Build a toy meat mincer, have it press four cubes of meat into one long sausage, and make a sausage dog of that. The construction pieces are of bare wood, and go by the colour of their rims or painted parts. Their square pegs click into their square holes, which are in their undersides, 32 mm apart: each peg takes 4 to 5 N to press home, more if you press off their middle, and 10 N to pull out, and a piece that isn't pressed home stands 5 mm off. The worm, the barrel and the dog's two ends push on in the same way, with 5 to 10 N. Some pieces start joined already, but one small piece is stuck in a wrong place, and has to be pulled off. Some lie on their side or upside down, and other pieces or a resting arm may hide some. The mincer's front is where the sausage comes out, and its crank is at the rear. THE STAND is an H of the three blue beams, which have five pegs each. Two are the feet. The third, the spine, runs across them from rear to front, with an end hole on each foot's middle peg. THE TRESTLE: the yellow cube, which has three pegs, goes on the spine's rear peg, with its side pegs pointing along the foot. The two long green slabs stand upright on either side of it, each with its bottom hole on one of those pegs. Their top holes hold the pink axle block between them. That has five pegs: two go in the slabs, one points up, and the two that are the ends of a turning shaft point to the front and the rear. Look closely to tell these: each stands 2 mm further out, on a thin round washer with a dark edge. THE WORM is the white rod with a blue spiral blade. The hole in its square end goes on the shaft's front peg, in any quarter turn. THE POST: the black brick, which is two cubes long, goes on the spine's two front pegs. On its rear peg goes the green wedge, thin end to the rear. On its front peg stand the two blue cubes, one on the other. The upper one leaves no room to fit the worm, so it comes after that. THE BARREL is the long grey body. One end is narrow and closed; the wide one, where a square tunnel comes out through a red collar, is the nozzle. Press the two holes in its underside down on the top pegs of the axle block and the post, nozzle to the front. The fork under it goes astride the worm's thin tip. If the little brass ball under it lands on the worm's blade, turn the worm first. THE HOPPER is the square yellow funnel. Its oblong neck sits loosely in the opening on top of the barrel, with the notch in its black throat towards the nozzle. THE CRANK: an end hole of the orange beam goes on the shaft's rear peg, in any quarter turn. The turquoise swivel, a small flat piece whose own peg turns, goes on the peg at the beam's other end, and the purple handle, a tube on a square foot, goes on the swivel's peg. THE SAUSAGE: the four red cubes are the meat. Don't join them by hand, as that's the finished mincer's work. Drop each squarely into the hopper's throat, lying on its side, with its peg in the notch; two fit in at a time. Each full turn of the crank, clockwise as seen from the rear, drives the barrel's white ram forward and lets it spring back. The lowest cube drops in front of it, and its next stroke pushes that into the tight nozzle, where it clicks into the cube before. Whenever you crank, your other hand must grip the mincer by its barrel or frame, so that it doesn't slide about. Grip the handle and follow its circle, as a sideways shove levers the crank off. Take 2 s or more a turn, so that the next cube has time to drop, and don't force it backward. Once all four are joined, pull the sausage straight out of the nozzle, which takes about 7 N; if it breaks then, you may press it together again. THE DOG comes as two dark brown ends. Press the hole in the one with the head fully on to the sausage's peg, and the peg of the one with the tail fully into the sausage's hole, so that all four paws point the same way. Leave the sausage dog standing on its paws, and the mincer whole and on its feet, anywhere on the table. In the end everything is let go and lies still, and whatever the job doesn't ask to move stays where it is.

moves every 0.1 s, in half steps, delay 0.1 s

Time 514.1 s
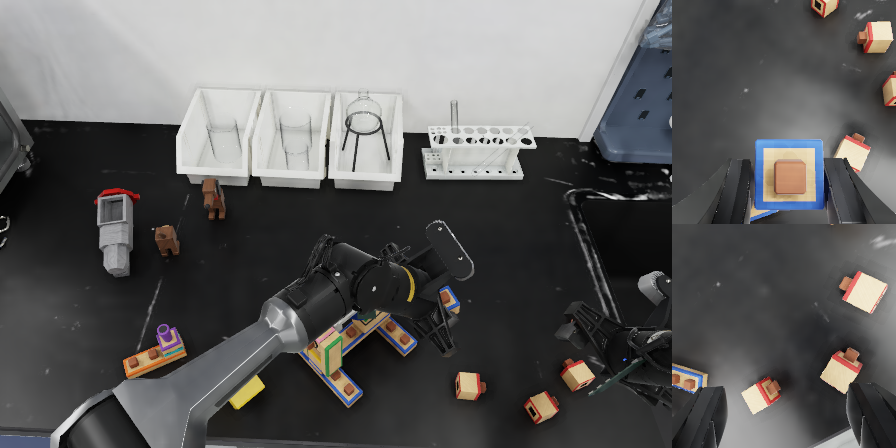C551 R583650319485589544576538448056 L538646336558575532541506409031

R466506494502476490500 L471476565494478502490
R462506492502474490500 L455488566490474506490
R462506492502476490500 L443504565486470511490
R470506493500480492500 L450516548486476511490
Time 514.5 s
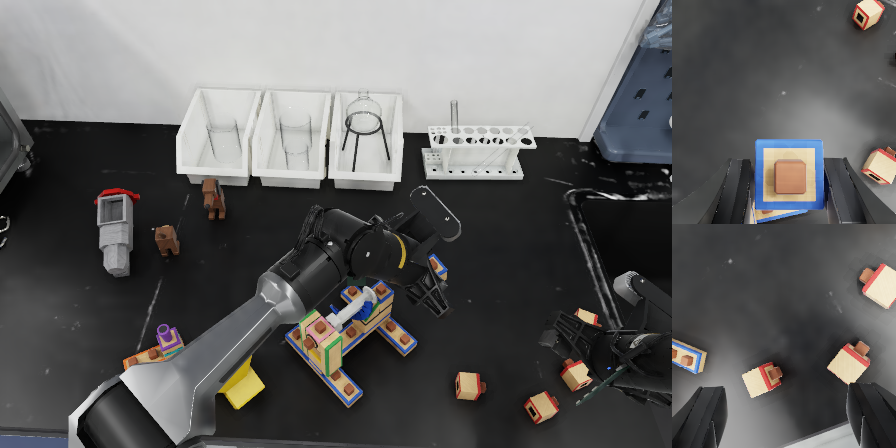C551 R577650318483589543585535460056 L532642347552577537554504416031

R480506497500488494500 L453534530487480513490
R486506497500492496500 L457544518485484513490
R490506498500494498500 L461546512485486513490
R492506498 L464544508487488513490
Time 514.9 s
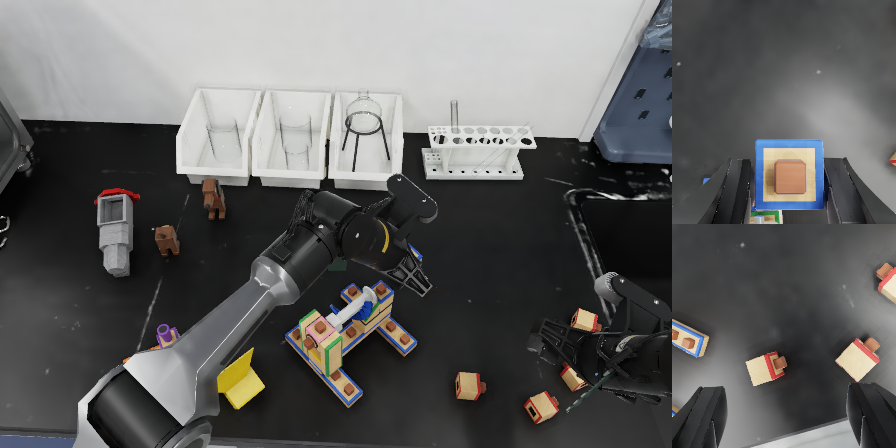C551 R574650318483589542588533466056 L525646352544582537562501422031

R494506498 L472544505488492511490
R496506500 L478542501490494510490
R498504500 L482542499492496510490
R498504500 L484540497492496508490
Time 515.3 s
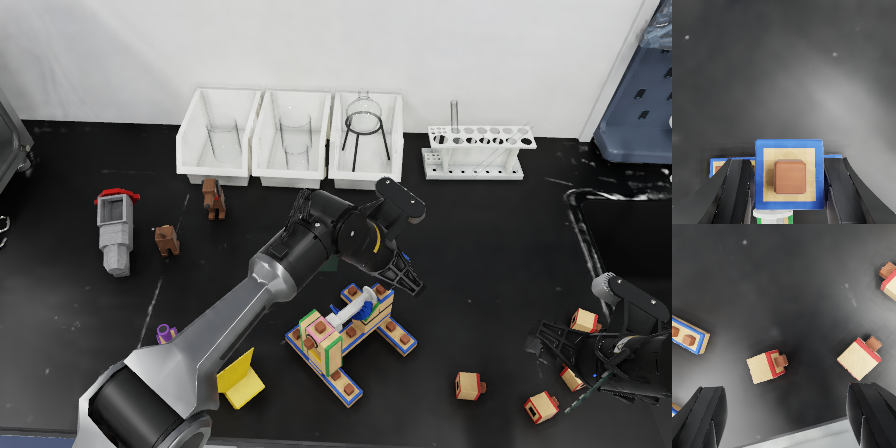C551 R574650318482589542588533466056 L522649352540584536566501425031

R498506500 L486538499492498508490
R498504500 L488532499494498506490
R498504500 L488530501496498506490
R498506500 L490532500496498506490
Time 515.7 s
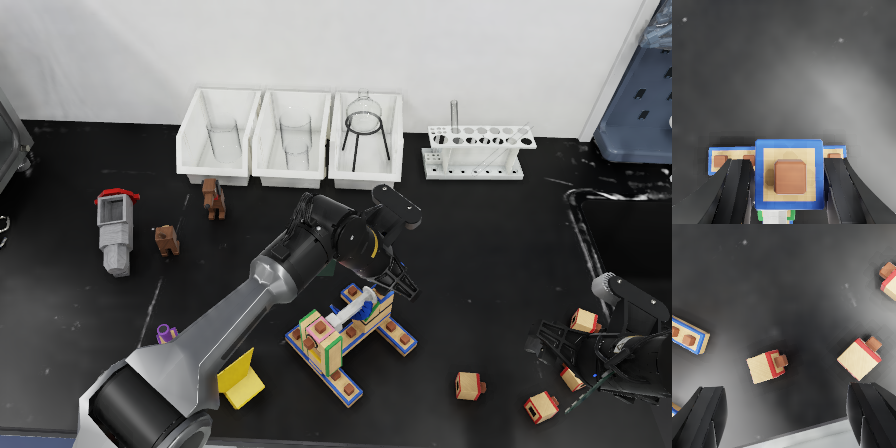C551 R574650318482589542588533466056 L521653352538586534566500425031

R498504500 L492524500
R498504500 L494518502
R498506500 L494516500
R498506500 L494516500
